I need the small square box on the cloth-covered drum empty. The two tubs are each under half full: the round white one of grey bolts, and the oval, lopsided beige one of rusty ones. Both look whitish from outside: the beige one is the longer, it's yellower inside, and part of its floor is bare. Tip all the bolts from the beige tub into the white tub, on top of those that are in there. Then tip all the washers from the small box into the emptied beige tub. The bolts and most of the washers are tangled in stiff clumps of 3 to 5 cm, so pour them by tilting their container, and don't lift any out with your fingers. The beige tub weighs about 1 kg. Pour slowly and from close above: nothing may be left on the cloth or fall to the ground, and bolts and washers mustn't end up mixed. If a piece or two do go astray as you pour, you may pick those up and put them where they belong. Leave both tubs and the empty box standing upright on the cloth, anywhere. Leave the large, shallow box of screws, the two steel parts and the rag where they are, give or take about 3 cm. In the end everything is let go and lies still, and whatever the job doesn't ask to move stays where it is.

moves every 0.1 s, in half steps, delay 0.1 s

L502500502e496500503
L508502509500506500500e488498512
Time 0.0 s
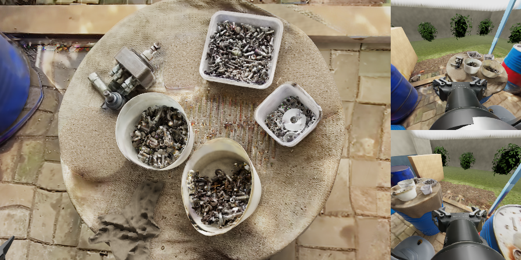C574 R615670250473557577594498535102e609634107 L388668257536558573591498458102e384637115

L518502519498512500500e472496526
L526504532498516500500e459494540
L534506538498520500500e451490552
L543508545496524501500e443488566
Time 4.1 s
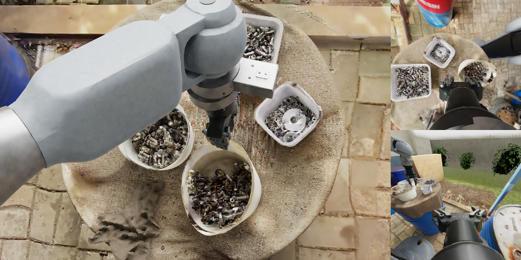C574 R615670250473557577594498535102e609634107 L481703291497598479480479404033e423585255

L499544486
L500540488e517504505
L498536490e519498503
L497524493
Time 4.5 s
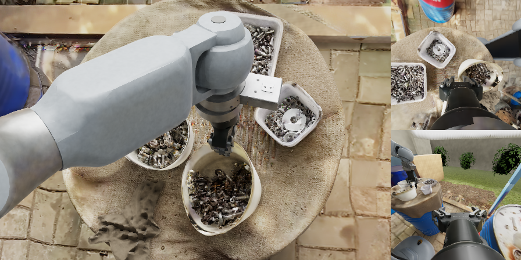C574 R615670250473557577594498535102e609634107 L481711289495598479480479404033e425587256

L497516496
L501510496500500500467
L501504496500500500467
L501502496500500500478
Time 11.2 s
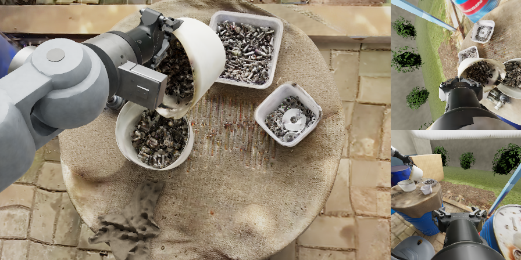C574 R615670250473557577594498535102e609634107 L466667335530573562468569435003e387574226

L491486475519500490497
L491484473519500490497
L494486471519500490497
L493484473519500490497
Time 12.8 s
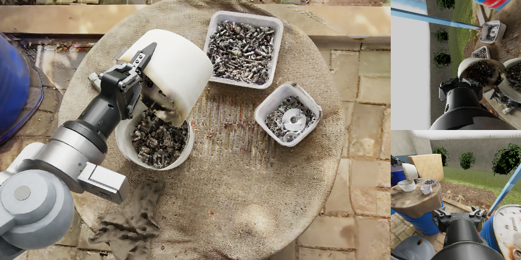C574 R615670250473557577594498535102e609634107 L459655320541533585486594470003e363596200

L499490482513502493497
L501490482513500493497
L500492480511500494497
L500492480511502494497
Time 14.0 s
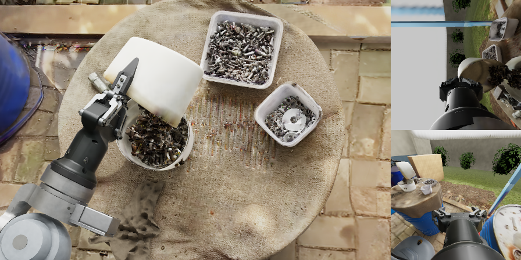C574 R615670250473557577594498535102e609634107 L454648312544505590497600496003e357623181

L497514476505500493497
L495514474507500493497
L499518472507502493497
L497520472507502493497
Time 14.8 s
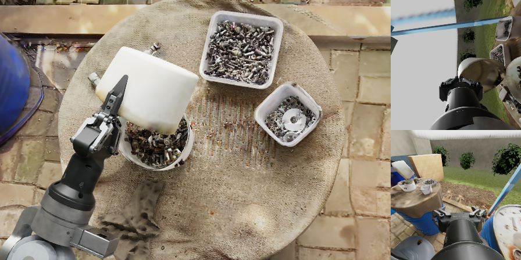C574 R615670250473557577594498535102e609634107 L451647305544488589505599511003e359636170

L503518485500502498497
L501520484501500496497
L501520485
L502520487499500496497
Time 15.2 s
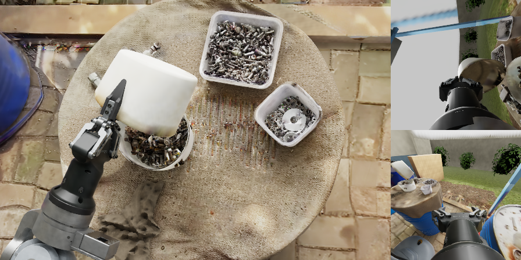C574 R615670250473557577594498535102e609634107 L450647303544485589506599514003e359637168

L504516487
L504522489
L504518491
L507516493
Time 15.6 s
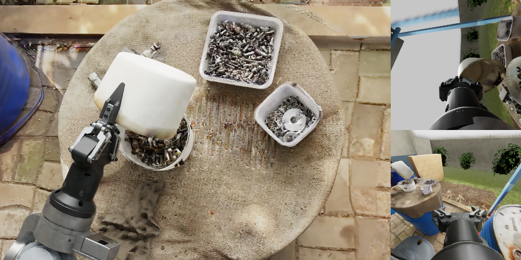C574 R615670250473557577594498535102e609634107 L449647302543483589507598516003e359638167

L507516493
L507516493
L507516493
L505512495
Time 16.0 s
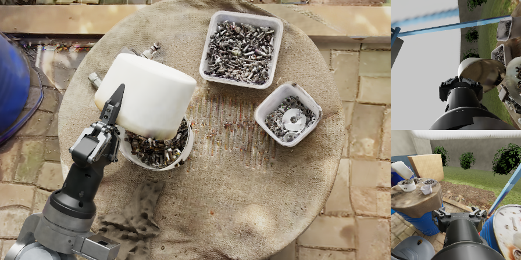C574 R615670250473557577594498535102e609634107 L450648302543483589507599515003e359638167

L504508497
L502504498
hold
hold
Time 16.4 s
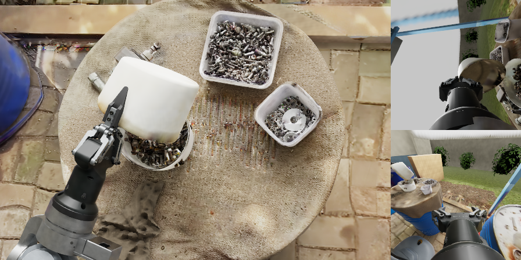C574 R615670250473557577594498535102e609634107 L450649302544484589508599514003e359637167

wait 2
L507498497496502503497
L517496493491502506497
L533492483481502510497
L546490477474504513497
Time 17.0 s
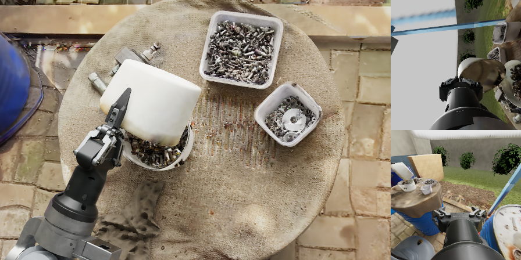C574 R615670250473557577594498535102e609634107 L452650301544494589503600505003e359636166

L556488471470506516497
L558494471468506516497
L558504471469506518497
L556508475469506518497
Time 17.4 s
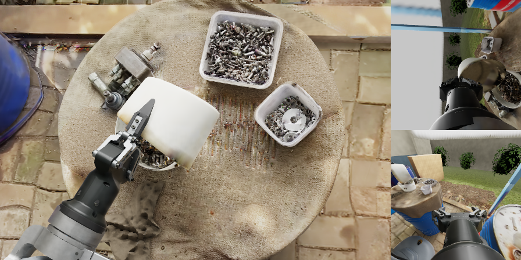C574 R615670250473557577594498535102e609634107 L463652296546521586491598481003e358629172

L553516478469504518497
L549522480469504520497
L545530481468506522497
L540532486468506522497
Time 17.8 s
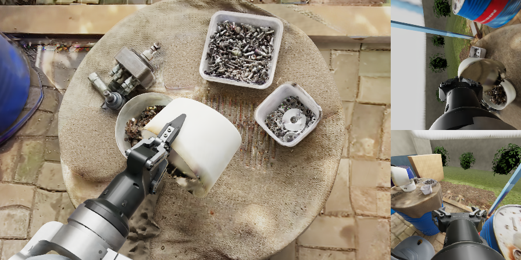C574 R615670250473557577594498535102e609634107 L473658290544548576477588458003e359610192

L535536491470504522497
L533540494470504522497
L529548492468504522497
L528548497467502521497
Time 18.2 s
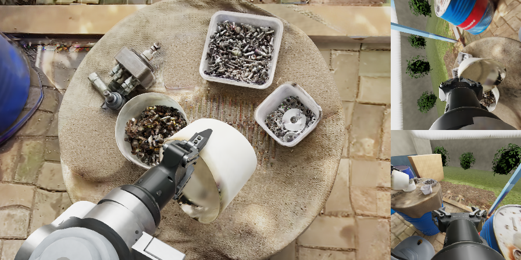C574 R615670250473557577594498535102e609634107 L481667287537571560463571440003e370588211

L526550499467502521497e588416579
L525552501470502522497e597418573
L517554503470502524497
L516558501468502522497
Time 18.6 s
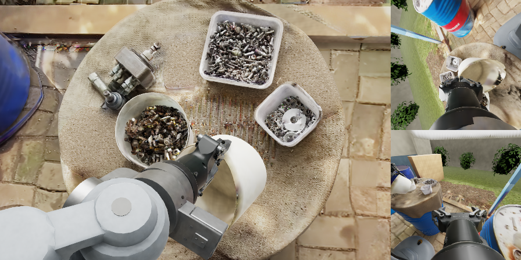C574 R615670250473557577594498535102e609634107 L486679284526588540452547426003e388574227

L517558503468502522497
L515558505470502522497e611468560
L511560506470502522497e615476557
L504562509470500524497
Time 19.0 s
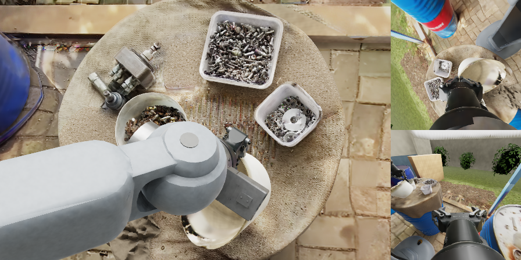C574 R615670250473557577594498535102e609634107 L489692282512598517444520420003e408570240

L502564508468500522497
L502564508470502522497
L496560511472502522497
L498556509474500521497
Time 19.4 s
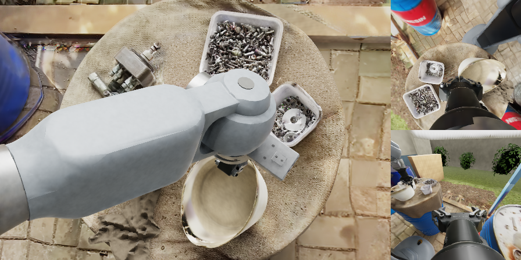C574 R615670250473557577594498535102e609634107 L489705281495600493440492420003e427575251

L496544513483500516497
L498534511488500510497e522556528
L496520509495498505497e496544519
L503512504
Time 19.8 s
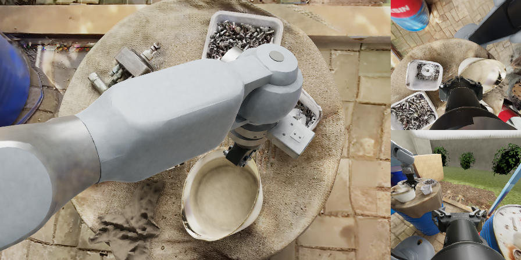C574 R615670250473557577594498535102e609634107 L488712282487598483441479422003e435583256

L503506504500500500529
L502506502500500500529
L500504500500500500523
L498502502500500500507
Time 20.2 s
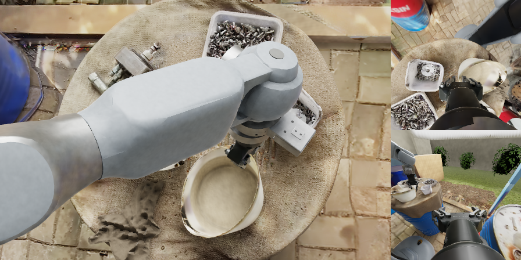C574 R615670250473557577594498535102e609634107 L489713282487598483441479422030e435586257

hold
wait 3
L500494500
L500490502
L505474505e485502499
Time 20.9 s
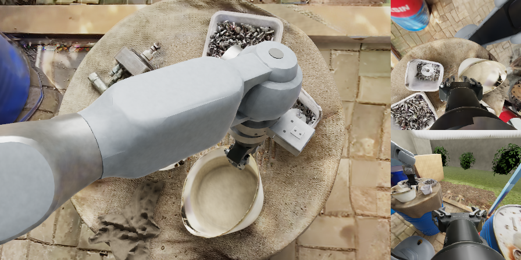C574 R615670250473557577594498535102e609634107 L488713282487598483442478422031e434585257

L507460507e483498497
L512450510
L510446512
L511442514
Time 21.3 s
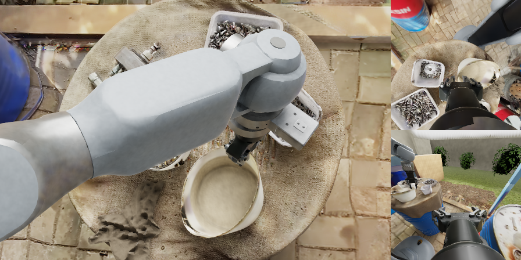C574 R615670250473557577594498535102e609634107 L489704284487598483442478422031e433583256

L510442512
L510452508
L509464506
L507482503
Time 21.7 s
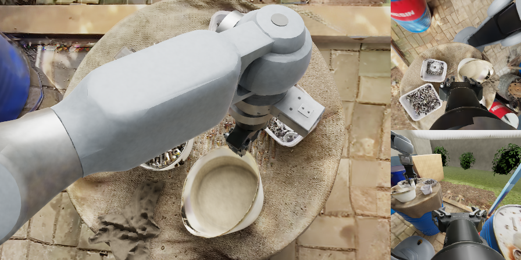C574 R615670250473557577594498535102e609634107 L490695286487598483442478422031e433579254

L506492501
L504498499
L504498499
L504498499
L504498499
L504498499
hold
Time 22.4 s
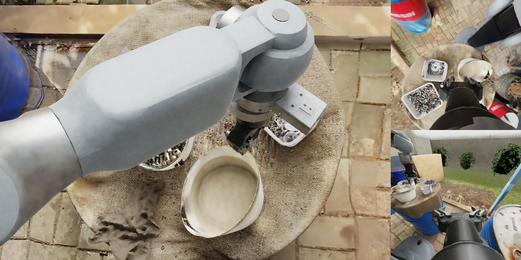C574 R615670250473557577594498535102e609634107 L491694286487598483442479422031e433579254

hold
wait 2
L514500511502502498500e505508505
L551500545507506493500e518534519
L591504580511508486500e533566532
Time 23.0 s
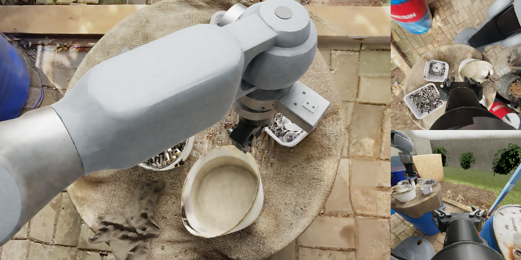C574 R615670250473557577594498535102e609634107 L495694289488598485439481423031e435583256

L613506599510506480500e544588538
L607508600508500480500e545596534
L581510584507494482500e539586525
L547510552502494487500e523558514
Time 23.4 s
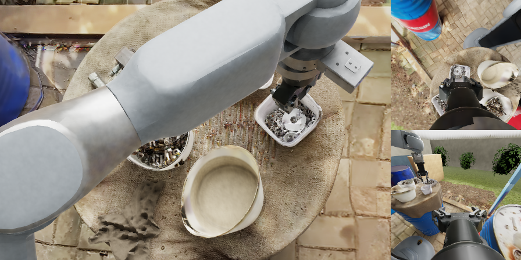C574 R615670250473557577594498535102e609634107 L516695307501600492436494424031e442596261

L515506524501496496500e509526506
L502504508
hold
hold
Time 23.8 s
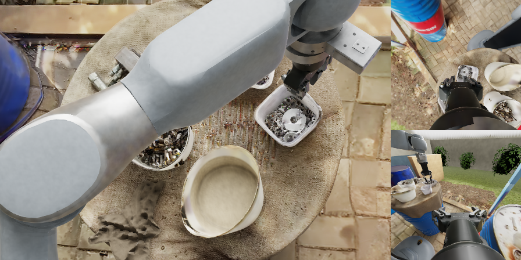C574 R615670250473557577594498535102e609634107 L517695310503600493437496422031e444602263

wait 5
L502508500498504500500
L502518500496510501500
L502532498496516503500
L498542500495518505500
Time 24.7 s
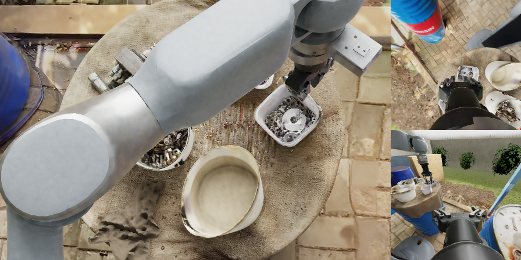C574 R615670250473557577594498535102e609634107 L518699310502600491432495427031e447604263

L500546498495518505500e539514501
L498544502497516505500e536510499
L496532503499510504500
L498526500
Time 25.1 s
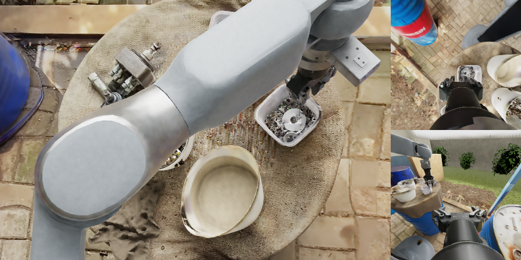C574 R615670250473557577594498535102e609634107 L518707309497599488424490436031e452607263

L498520500
L496514501
L498506500500502500468
L498502500500502500468
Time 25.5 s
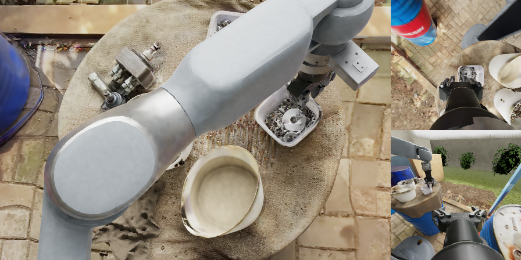C574 R615670250473557577594498535102e609634107 L518710309497599488424490436021e453609263

L498500500500500500478
L498500500500500500495
L498500500500500500495
L498500500500500500495
L498496500
L498492500
L497480496503500495495e481468497
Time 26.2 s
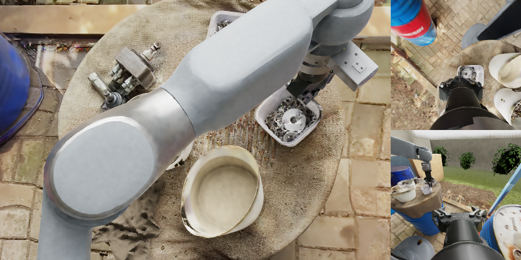C574 R615670250473557577594498535102e609634107 L518710309497599488423490436005e451607263

L496468491507502493495e458452496
L489456484514504487495
L490454471519506480495
L488446460520508478495
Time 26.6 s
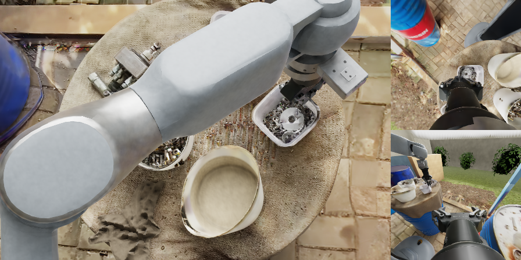C574 R615670250473557577594498535102e609634107 L516703307507600497423504436005e439599261

L493444452520510478495
L493442451520510476495
L491442453520510476495
L489444455520510476495
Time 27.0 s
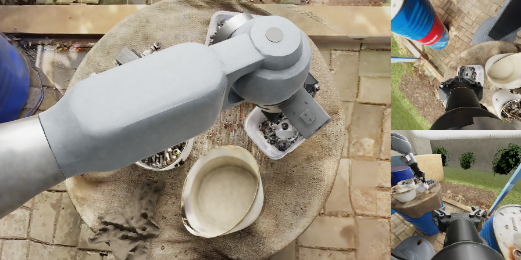C574 R615670250473557577594498535102e609634107 L513692300523597511422526442005e417592255

L489444453520510476495
L485448452519510474495
L485448452521510472495
L482454448521510472495
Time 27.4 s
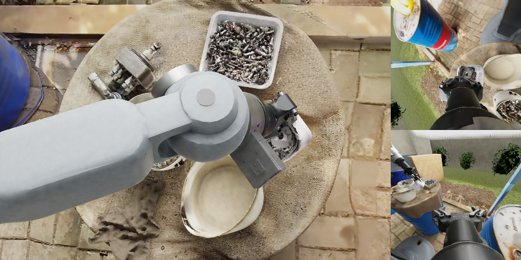C574 R615670250473557577594498535102e609634107 L510682292542588523426548452005e396592244

L481458445521512472495
L483474452516510477495
L487486466509506484495
L492492477508504488495
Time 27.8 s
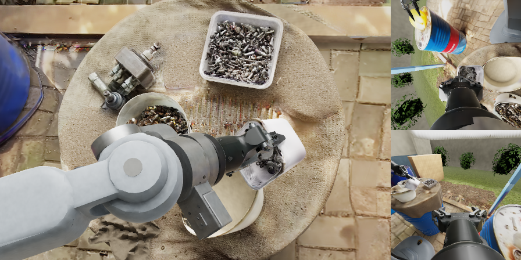C574 R615670250473557577594498535102e609634107 L506677284557577530433564462005e379597231

L493492485506504491495
L495494487505504493495
L497492493505502493495
L497494494505500493495
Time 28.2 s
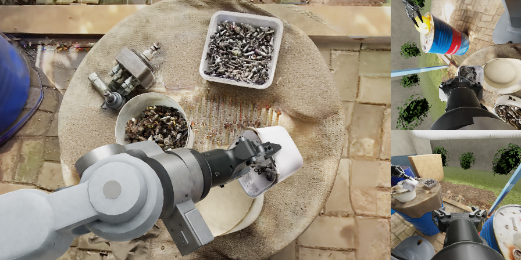C574 R615670250473557577594498535102e609634107 L504676281561573531436569466005e374600226

L497496494503502495495
L497496493503502495495
L495494497505500495495
L498494498
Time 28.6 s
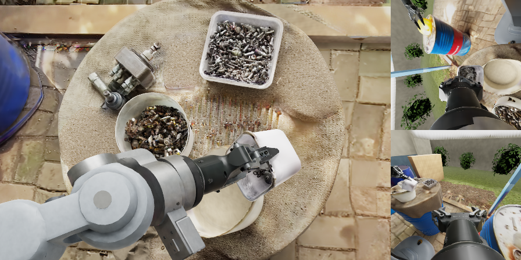C574 R615670250473557577594498535102e609634107 L503676280564570532438571468005e372601223

L500496500
L501494504
L501494504
L501494504
L501494504
L501496504
L501496504
L500496502
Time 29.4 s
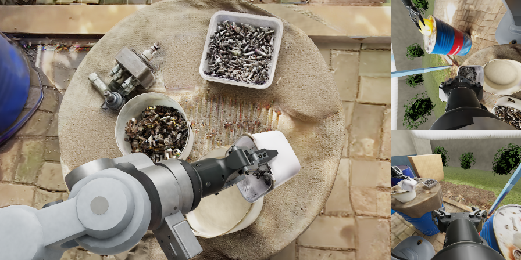C574 R615670250473557577594498535102e609634107 L503676279564570533438572469005e371602222

hold
hold
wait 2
L498500500501500496495
L498500498503500493495
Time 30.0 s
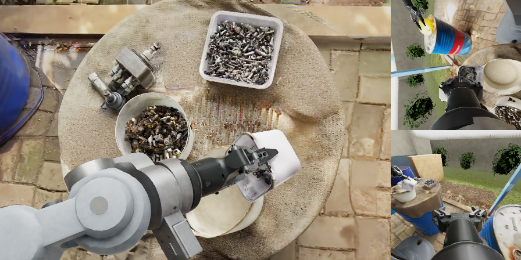C574 R615670250473557577594498535102e609634107 L503674280565568533439573469005e370603221

L493504493504502487495
L492500489507502482495
L484502491508500478495
L487500486510502476495
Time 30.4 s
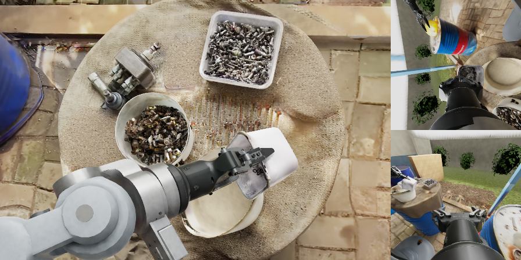C574 R615670250473557577594498535102e609634107 L502674279573558537448581474005e366608214

L485502487510500476495
L485502487510500476495
L487502486508500478495
L488502488506500480495
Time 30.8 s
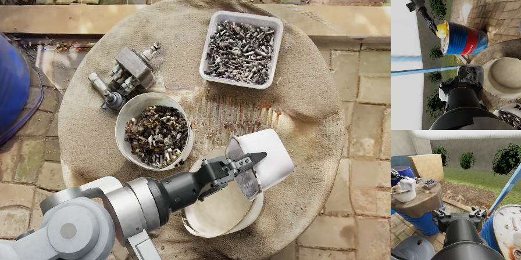C574 R615670250473557577594498535102e609634107 L498673278581542541462591481005e361613203

L488500490505500483495
L488500492505500485495
L488500492506500487495
L488500492506500487495
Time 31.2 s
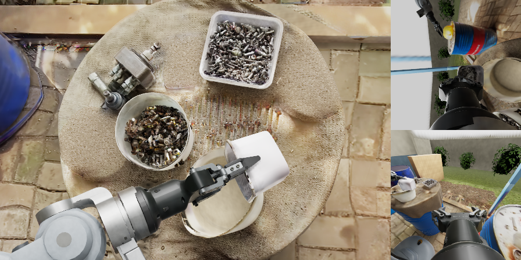C574 R615670250473557577594498535102e609634107 L496672276585531542472595486005e359616198

L488500492506500487495
L490500492504500487495
L490500492504500487495
L491500494504500487495
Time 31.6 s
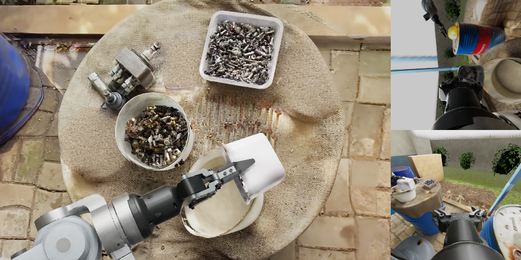C574 R615670250473557577594498535102e609634107 L494671275588521543481598490005e359617195

L489500494504500489495
L488500492504500489495
L490500492506500487495
L490502492504500487495
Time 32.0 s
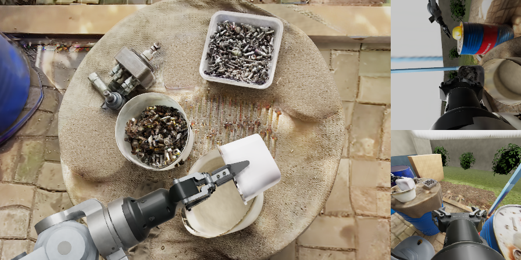C574 R615670250473557577594498535102e609634107 L492670274589512544490599495005e358618194

L491504494504500489495
L490500492504500489495
L490502492504500489495
L490504492504500487495e507490525
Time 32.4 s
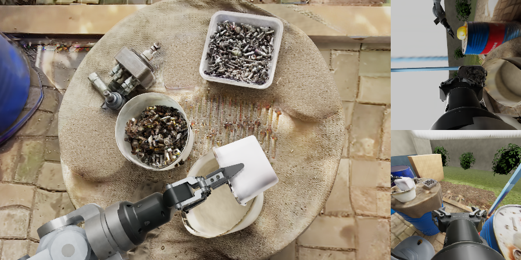C574 R615670250473557577594498535102e609634107 L490669274589503545498600498005e359618196

L490504492506502487495e508490531
L491506494504502489495
L489506494504500489495
L488506490504500489495
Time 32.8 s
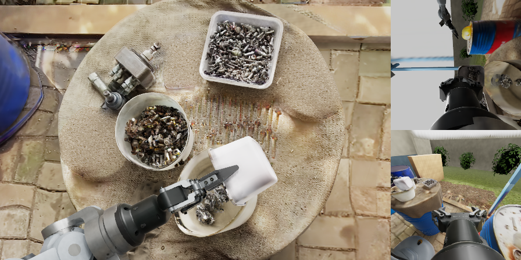C574 R615670250473557577594498535102e609634107 L488668273589492544507600503005e360618201

L488508490504500489495
L488508492506500487495e515494548
L490510492506500487495e521492555
L488510492504500489495
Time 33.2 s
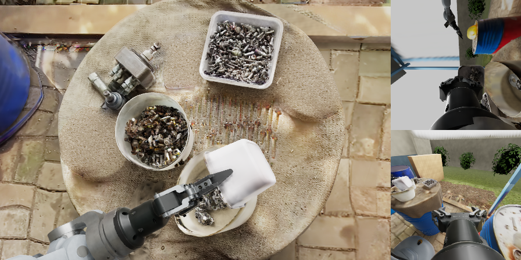C574 R615670250473557577594498535102e609634107 L486668271588481544517598508005e362618208

L486510492504500489495
L488510492504500489495e521502545
L491510496502500491495e521498545
L493512493503502493495
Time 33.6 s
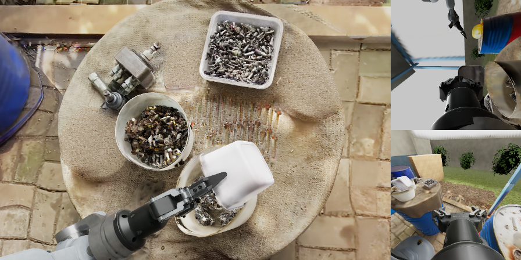C574 R615670250473557577594498535102e609634107 L484668270586472543525596512005e366619215

L489510494502500491495
L491510496501500494495
L495508497501500496495e512504522
L497506496e512500518
